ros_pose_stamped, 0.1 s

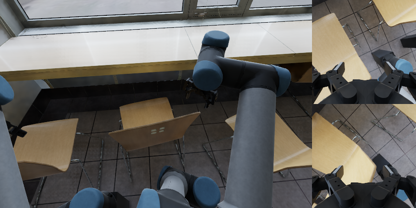R 326 -252 105, 0 1 -100, -69 -73 -1, 85. L 209 451 157, 11 -13 -99, -42 -91 7, 85. Camera -90 -42 600, 65 -4 -76, -8 -100 -2
right_pose: {position: {x: 0.3259, y: -0.2519, z: 0.1052}, orientation: {x: -0.929, y: 0.369, z: 0.000, w: 0.004}}
right_gripper: {position: 0.0850}
left_pose: {position: {x: 0.2087, y: 0.4514, z: 0.1572}, orientation: {x: 0.974, y: -0.211, z: 0.066, w: 0.051}}
left_gripper: {position: 0.0850}

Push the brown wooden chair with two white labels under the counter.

right_pose: {position: {x: 0.3259, y: -0.2519, z: 0.1050}, orientation: {x: -0.929, y: 0.369, z: 0.000, w: 0.004}}
left_pose: {position: {x: 0.1596, y: 0.5090, z: 0.1728}, orientation: {x: 0.982, y: -0.151, z: 0.098, w: 0.051}}
